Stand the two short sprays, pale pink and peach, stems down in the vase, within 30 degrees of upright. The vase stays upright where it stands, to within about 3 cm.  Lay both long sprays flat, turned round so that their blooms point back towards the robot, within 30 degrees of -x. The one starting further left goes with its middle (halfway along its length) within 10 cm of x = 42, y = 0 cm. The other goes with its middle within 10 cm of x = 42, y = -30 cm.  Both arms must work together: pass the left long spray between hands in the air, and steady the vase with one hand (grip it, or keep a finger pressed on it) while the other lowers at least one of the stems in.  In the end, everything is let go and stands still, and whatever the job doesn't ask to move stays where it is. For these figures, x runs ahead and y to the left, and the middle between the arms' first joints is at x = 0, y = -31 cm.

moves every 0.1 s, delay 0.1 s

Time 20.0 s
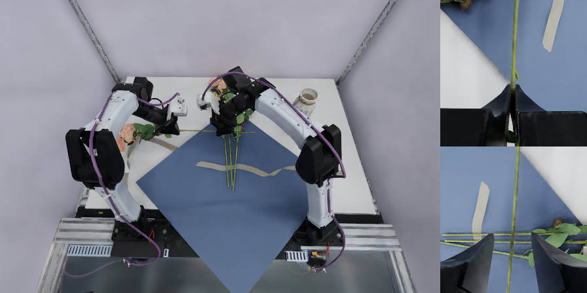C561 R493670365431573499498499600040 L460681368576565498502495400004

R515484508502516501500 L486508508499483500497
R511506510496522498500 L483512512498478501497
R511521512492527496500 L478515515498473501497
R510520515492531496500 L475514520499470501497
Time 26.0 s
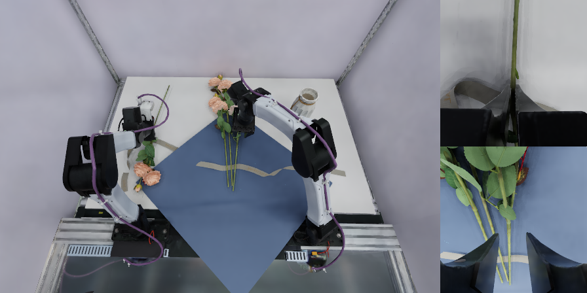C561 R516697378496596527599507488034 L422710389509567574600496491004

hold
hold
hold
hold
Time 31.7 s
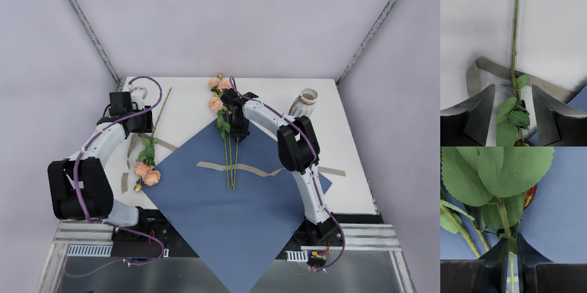C561 R514709379504598520599498487009 L422688383509571570600496491044

R498443490508500500493 L500476504505501500500
R497426489510500500493 L500476504505501500500
R495416489512500501493 L501476504506501500500
R497434493510500501493 L501476504506501500500
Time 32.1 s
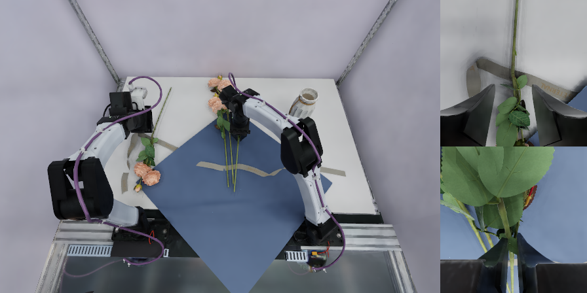C561 R514699377506597523599497487009 L422688383509571570600496491044

R502460493506500500493 L500476504506501500500
R505483493 L500476504506501500500
R505493495 L501476504506501500500
R503493497 L501476504506501500500
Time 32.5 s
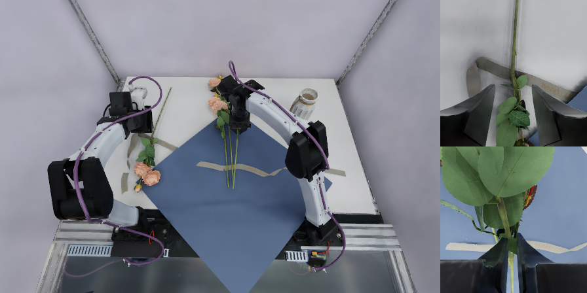C561 R513687375505596528599498488009 L422688383509571570600496491044

R502493498 L500476504506501500500
R501493498 L500476504506501500500
R501493499 L500476504505501500500
R501493498 L501476504505501500500
R501493498 L501476504506501500500
R501493498 L501476504506501500500
R501493498 L501476504506501500500
R501493498 L500476504506501500500
R501494498 L500476504506501500500
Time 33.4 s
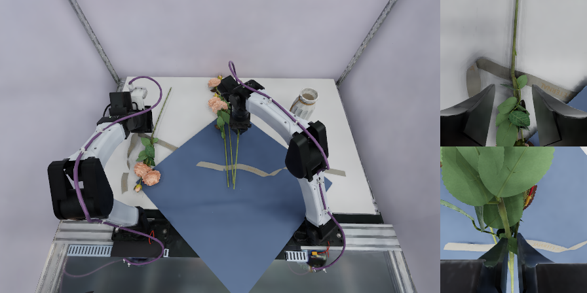C561 R514687375506596528599497487009 L422688383509570570600496491044

R500494499 L500477504505501500500
R500497498 L501481504504501500500
L501483504503501500500
L501485503503501500500
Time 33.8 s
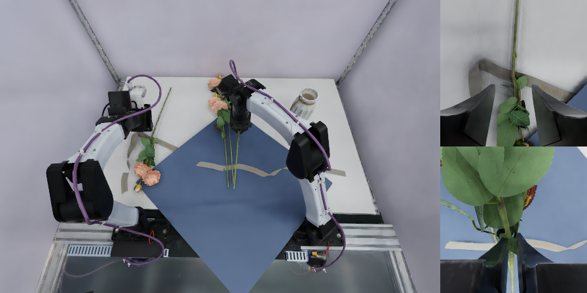C561 R514686375506595529599498487009 L422686384509569572600496491044

L501485503503501500500
L500485503503501500500
L501485503503501500500
L501485503503501500500
L501485503503501500500
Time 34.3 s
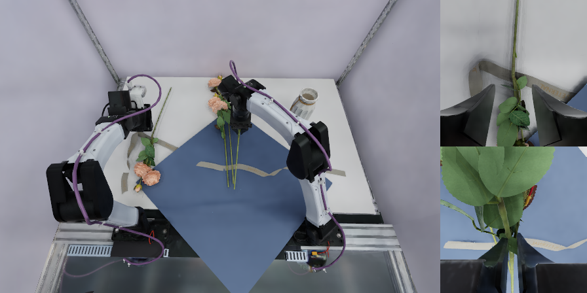C561 R514686375506595529599498487009 L422686384509569572600496491044

L501485503503501500500
L500485503503501500500
L500487502
L501491501
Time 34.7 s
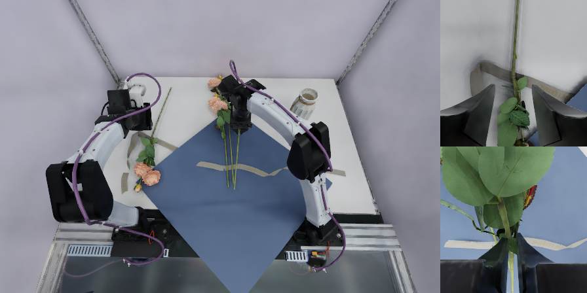C561 R514685374506595529599498487009 L422684384509568573600496491044

L501495499
L501496499
L501496499
R506488502505499501493 L515497497502504499540
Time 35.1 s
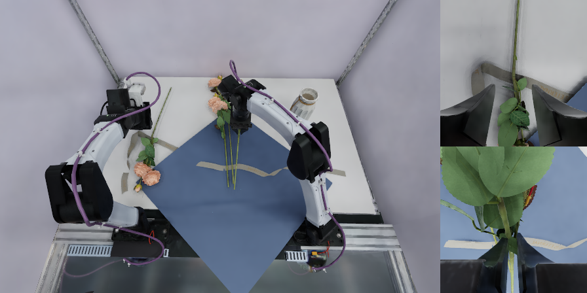C561 R514685374506595529599498487009 L422683385509568573600496491044

R513475503510498501493 L530497495505507498540
R519462505515497502493 L542498492506509497536
R521451509519496502493 L550503490507511496509
R522450512520495502493 L549506491506510495506
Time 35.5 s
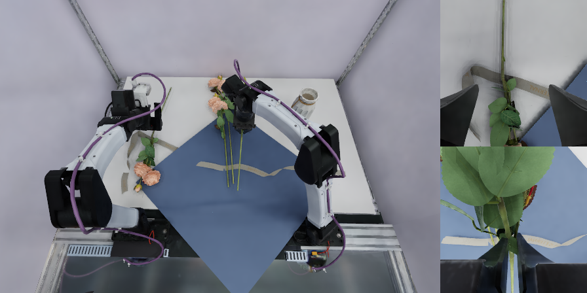C561 R517679372504593536599500489009 L430681383515564575599496484089

R518465513516496501493 L536506494505507496500
R520471514514496499493 L536505495506506495500
R521472514514496499493 L538504495507507495500
R523467513516496499493 L545504494508508495500
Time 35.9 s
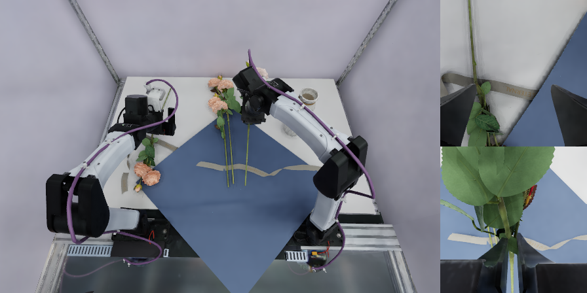C561 R522666373500586551600504492009 L443682380524560576596493474091

R519469512514496500493 L536503496507506496500
R519463513516496500493 L535502497507505496500
R519463515516496500493 L535502497508505496500
R522463514517496499493 L541503495508506496500
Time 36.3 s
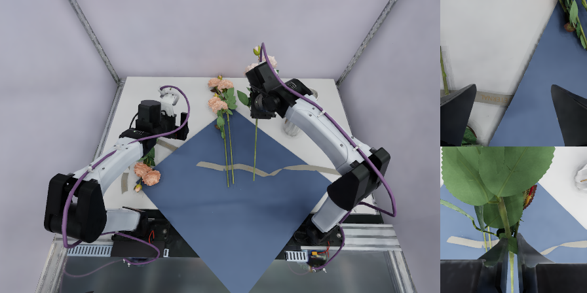C561 R528655373498578562600506496009 L456682378534555576593491464091

R518470513514496499493 L535503495507505496500
R518466514516496500493 L534502496507505496500
R517464514516496500493 L534503497508505496500
R520461515517495500493 L540505495508506496500
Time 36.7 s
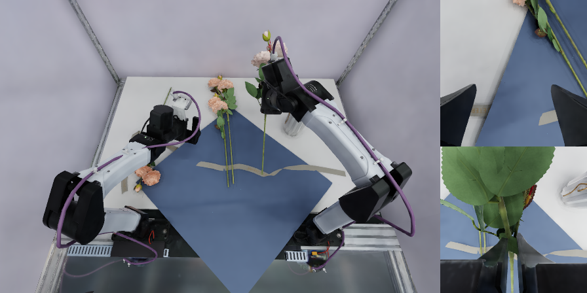C561 R534645373495569572600507500009 L469682376543549576589491456091

R516466514515496500493 L535508496506505497500
R515464514516495500493 L534510497505505497500
R513464513516494500493 L534512497505505497500
R515461514517493500493 L541512495506506496500
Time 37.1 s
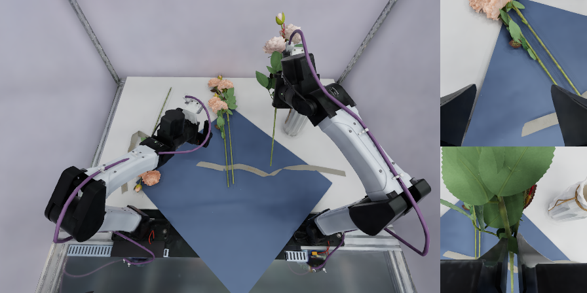C561 R541635374495558581600507502009 L481681374551542575584491447091

R511466513515493501493 L534512495505505497500
R510463513516493501493 L535511495505505496500
R510461513516492501493 L535509497506505496500
R512458514517492501493 L541509495506506496500
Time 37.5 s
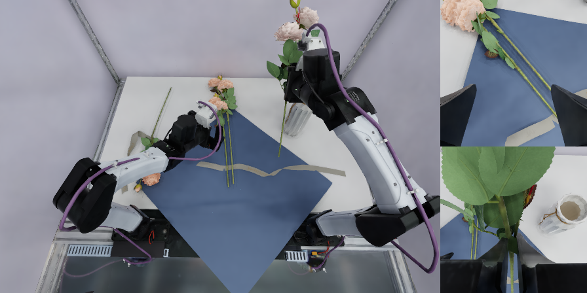C561 R547625374493547588600507505009 L493682371559537572579491440091

R510464514515492501493 L535510495505506497500
R509459513517492501493 L536506496506506496500
R508455512518491501493 L538501500508505495500
R511451513520491501493 L545500499509507494500
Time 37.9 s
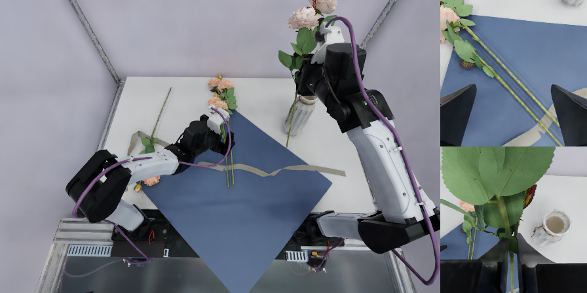C561 R553616375490536593599507508009 L504685368566534568574492433091

R508456512518491501493 L540498500508506495500
R509452511519491501493 L540495502509505494500
R508449511520490500493 L541493504510505494500
R512444511522490500493 L548495503511507493500
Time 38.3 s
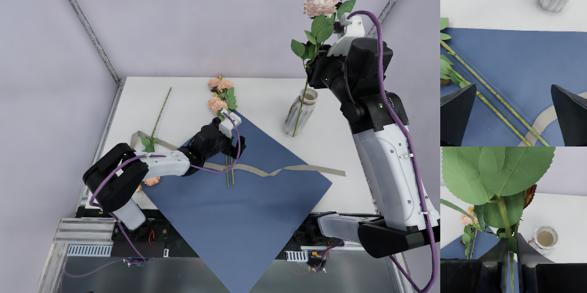C561 R559608376488524596599507511009 L516686366572528564568492427091

R508447510520491500493 L539498502509506495500
R509445510522491500493 L539499504509505495500
R509444512522490499493 L540498506509505494500
R514443514523491499493 L548498507510506493500
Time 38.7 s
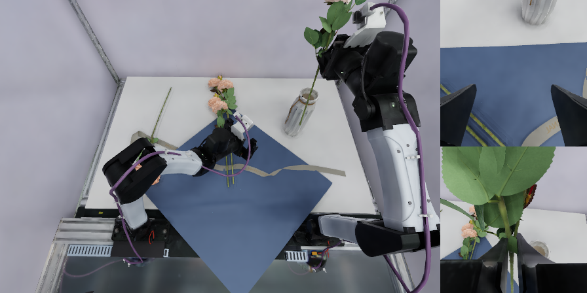C561 R564599378485513598599507515009 L528687366577522560563494422091

R511450513520492499493 L539501504508505495500
R509460519518491498493 L537504507508504495500
R509473526515491498493 L538504512508504494500
R513479531513492498493 L542505517508503493500
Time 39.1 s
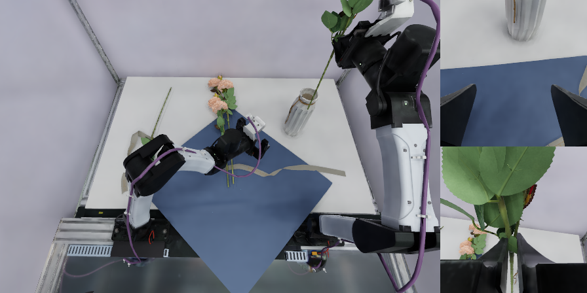C561 R570589380482498598598506518009 L540688368580515558559495419091

R511482528511493498493 L535508513507503495500
R507485524510493499493 L529509510506503496500
R504484520510493499493 L525506509506502496500
R505484518510494499493 L524504510505502495500
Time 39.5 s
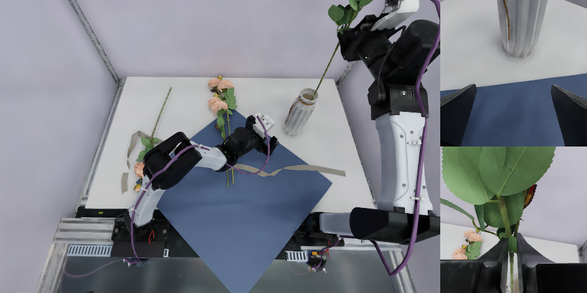C561 R575589386480494598598505520009 L550690374582509557558496418091

R505487518508495498493 L521506509504502496500
R505491518506496498493 L517508506504502497500
R504493516505496498493 L514508504503502498500
R504492514505496498493 L512508503503502498500
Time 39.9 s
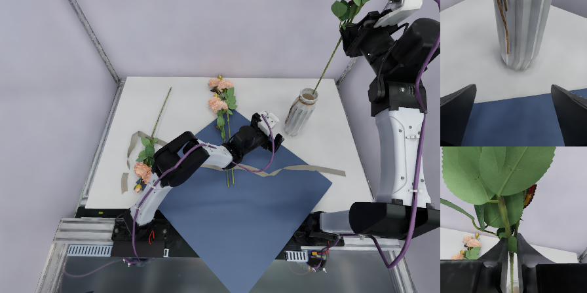C561 R577589389479490597598504522009 L555691377582504557557497418091

R504490512506496499493 L512507502503502498500
R504489512506496499493 L512507502503502498500
R504490513506497499493 L511508502503502498500
R503492513505497498493 L509508501502502499500
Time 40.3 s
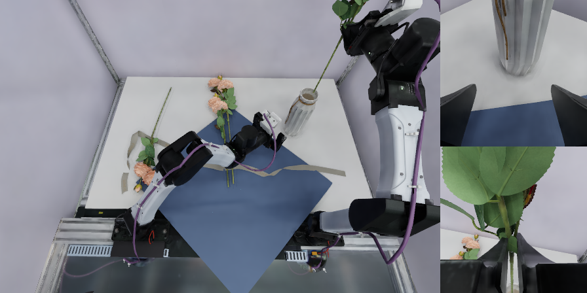C561 R578589391478489597597504522009 L558691379582502557557497418091

R502492511505497498493 L507508499
R502492510504497498493 L505507498
R501491508504497498493 L504507498
R501492508504497498493 L504508497
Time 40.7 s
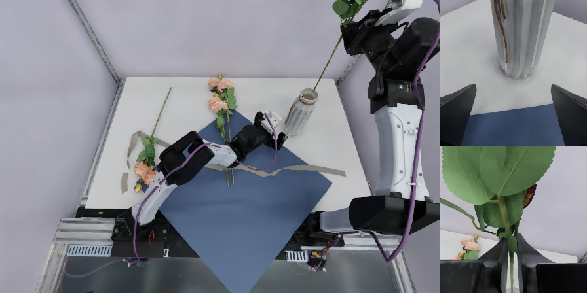C561 R578589392478488597597504522009 L559691380582501557557497418091

R502492508504497498493 L504508497
R502491508504497498493 L504508497
R502491508504497498493 L503505498
R501491508504497498493 L503503498
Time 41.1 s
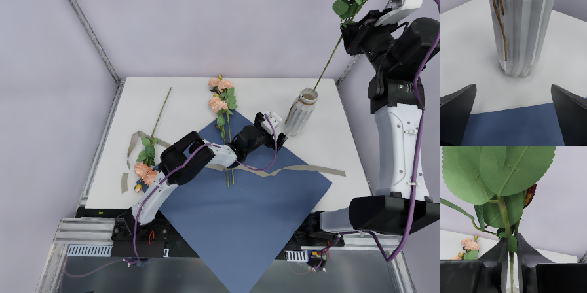C561 R578589392478488597597504523009 L559692380582502557557497418091

R501492508504497498493 L503503498
R501491508504497498493 L503503498
R501491508504497498493 L503503498
R501492508504497498493 L503503498
R501491508504497498493 L503503498
R501491508504497498493 L502503498
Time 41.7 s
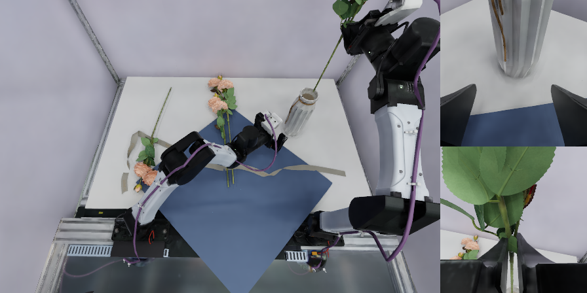C561 R578589392478488597597504523009 L559693380583501556556497417091

R501491508504497498493 L502501498
R501491508504497498493 L501499499
R501491508504497498493
R502493507504498499493
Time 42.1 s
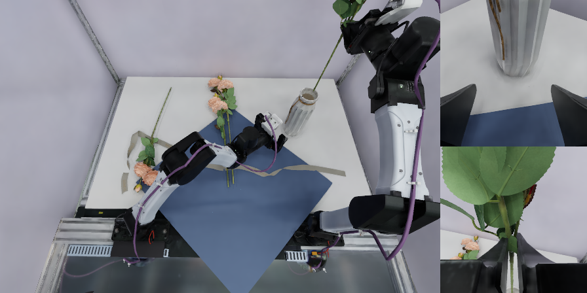C561 R578588392477488597597504523009 L560693379583501556556498417091

R501495504503498499493
R500495501
R499496500
R499497500
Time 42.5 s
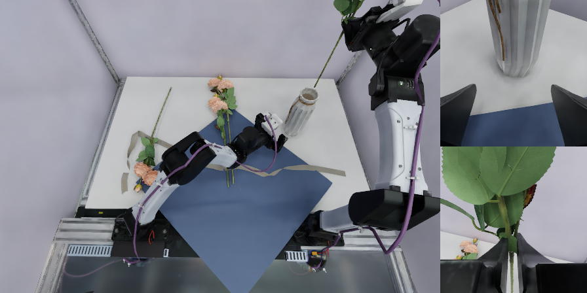C561 R579587394475486596597502525009 L560693379583501556556498417091

hold
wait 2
L507501503
L514502507
L523503512
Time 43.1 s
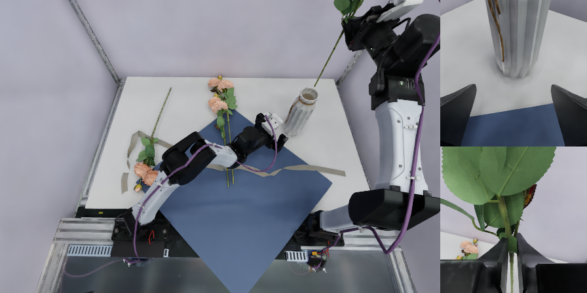C561 R579587394475485596597502525009 L561693380583500556556498417091

L527508515
L527513517498500503500
L523517517497499505500
L514518512496499506500
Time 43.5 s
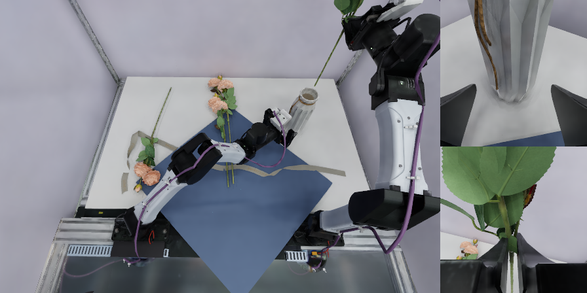C561 R579587394475485596597502525009 L570691385583495555555498416091

L511517510496499506500
L509515509497499505500
L510512510497499504500
L507513508497499504500
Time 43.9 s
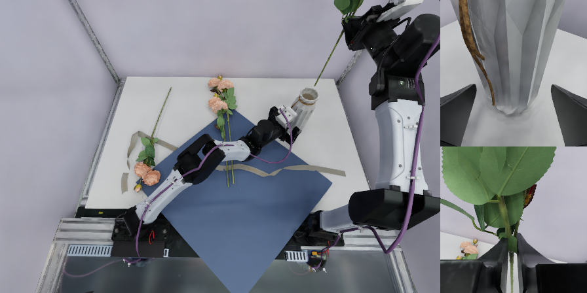C561 R579587394475485596597502525009 L575692388583496555555498416091

L505514506497499505500
L504512506497499504500
L505511506497499504500
L505511507497499504500
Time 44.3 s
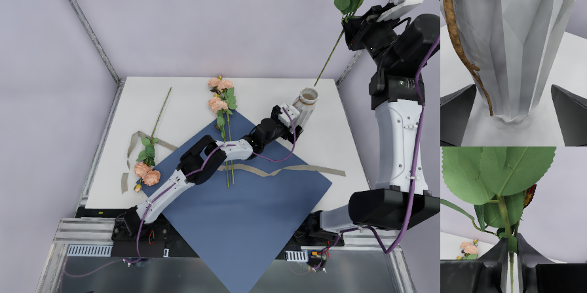C561 R579587394475485596597502525009 L578693390583497555555498416091

L505511507497499504500
L503512505497499504500
L500512503497499504500
L498512502497499504500
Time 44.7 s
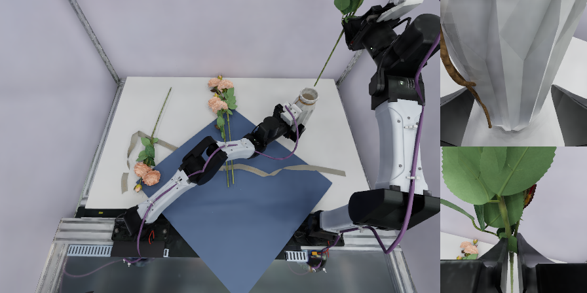C561 R579587394475485596597502525009 L580693392583497555555498416091

L498510502497499503500
L498509502498499503500
L498508502498499503500
L498508501498499503500
L498508501498499503500
L498507501498499503500
L498507501498499503500
L498507502498499503500
L498507502498499502500
L498507502498499502500
L498507501498499502500
L498506501498499502500
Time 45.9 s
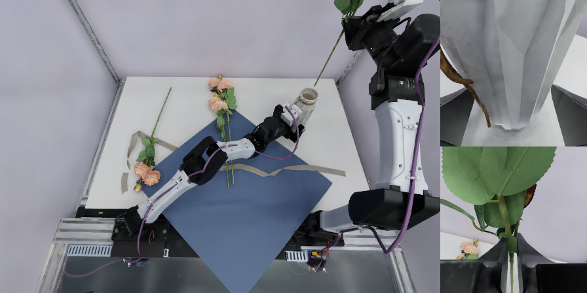C561 R579587394475485596597502525009 L580695392584498555555498416091

L498506502498499502500
L498506502498499502500
L498506501498499502500
L498506501498499502500
L498506502498499502500
L498506502498499502500
L498506502498499502500
L498506501498499502500
L498506501498499502500
L498506501498499502500
L498506501
L498506501498499502478
L498505502498499502478
L498503501499499501484
L499503501499500501488
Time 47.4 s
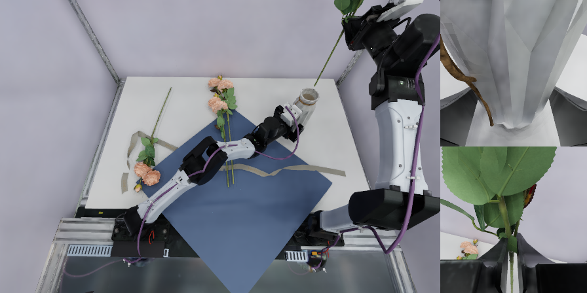C561 R579587394475485596597502525009 L580695392583499555555499417083

L499503501499500501488
L499503501499500501488
R499507501 L500500500499500500490
R498513501 L501498499500501499490
R498524502 L501498499
R498536502 L501498499
R498541499 L501498499
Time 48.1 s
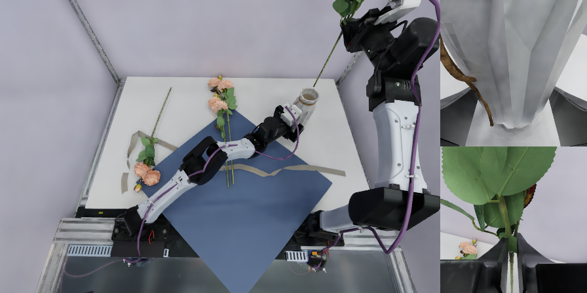C561 R579591395475485596597502525009 L580695392583499555555499417083

R498537495 L501498499
R498535493503501500493 L501498499
R498534493504501501493 L501498499
R498524493504500501493 L501498500
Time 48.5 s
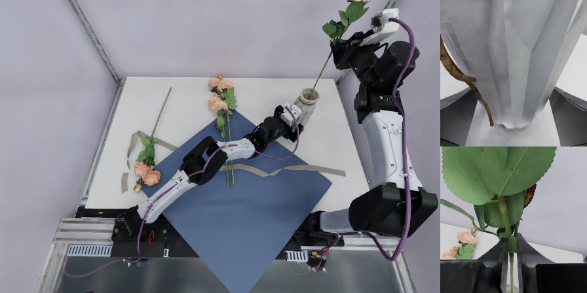C561 R579606396475489596597504525009 L580695392583499555555499417083

R498526495504501501493 L501498499
R498529495504501501493 L501498499
R498531494503501501493 L501498499
R498535494 L501498499
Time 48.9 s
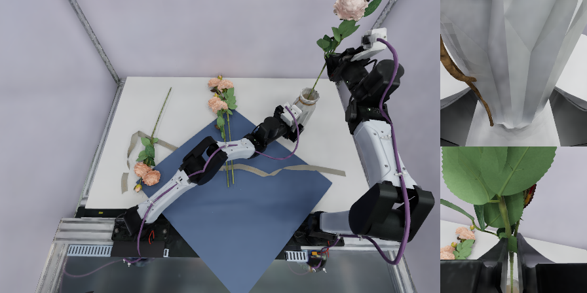C561 R579617395475488596597505525009 L580695392583499555555499417083

R498535494503501501493 L501498499
R498531494503501501493 L501498499
R497533494503501501493 L501498499
R497530495503501501493 L501498500
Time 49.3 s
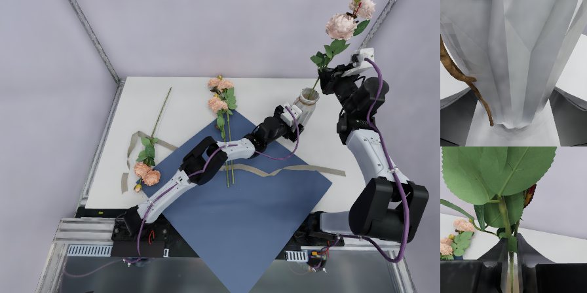C561 R579629394475489596596506526009 L580695392583499555555499417083

R497532496503501501493 L501498500
R498525498 L501498499
R497524499 L501498499
R497521499 L501498500
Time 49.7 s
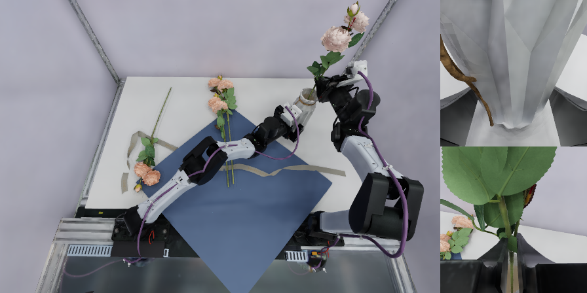C561 R579636394475487596596506526009 L580695392583499555555499417083

R497523498 L501498500
R498524498 L501498499
R498523498498501502493 L501498500
R498521498
